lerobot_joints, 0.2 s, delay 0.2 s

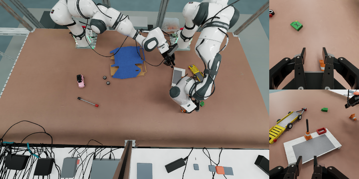R joints 69 73 2 -46 -52 160 60, 330 369 114, 49 60 -63, 78 -63 0, 28. L joints -13 45 -2 -88 50 118 -124, 699 494 81, 14 66 -74, 98 -21 -1, 45. Camera 839 28 932, -32 0 -95, -2 100 1
{"right_j1.pos": 69.0, "right_j2.pos": 72.8, "right_j3.pos": 1.8, "right_j4.pos": -46.0, "right_j5.pos": -52.2, "right_j6.pos": 159.7, "right_j7.pos": 60.4, "right_grip.pos": 32, "left_j1.pos": -12.9, "left_j2.pos": 45.0, "left_j3.pos": -1.9, "left_j4.pos": -87.6, "left_j5.pos": 50.0, "left_j6.pos": 118.0, "left_j7.pos": -123.8, "left_grip.pos": 50}

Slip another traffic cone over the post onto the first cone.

{"right_j1.pos": 69.0, "right_j2.pos": 72.8, "right_j3.pos": 1.8, "right_j4.pos": -46.0, "right_j5.pos": -52.2, "right_j6.pos": 159.8, "right_j7.pos": 60.4, "right_grip.pos": 32, "left_j1.pos": -16.1, "left_j2.pos": 51.3, "left_j3.pos": -3.0, "left_j4.pos": -77.9, "left_j5.pos": 48.3, "left_j6.pos": 113.4, "left_j7.pos": -122.7, "left_grip.pos": 51}
